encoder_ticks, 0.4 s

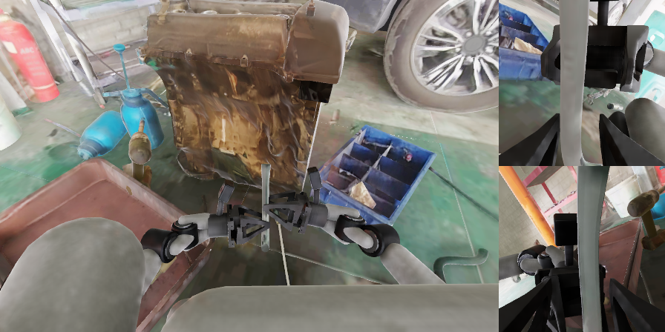R joints 17 34 -16 -116 40 14 -59, 414 18 262, 18 98 13, 86 -10 -51, 49. L joints 19 40 -10 -116 33 17 -65, 393 27 218, 10 -99 -6, -86 -11 49, 33. Torso joints 20. Base. Camera 62 57 746, 71 1 -71, 0 -100 -2
2242,2438,1870,733,2499,2211,1377,49,2263,2502,1935,730,2424,2243,1303,33,20,0,0,2048

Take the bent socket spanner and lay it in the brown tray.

2270,2491,1926,720,2539,2208,1352,50,2306,2580,2019,689,2449,2235,1308,0,20,0,0,2048
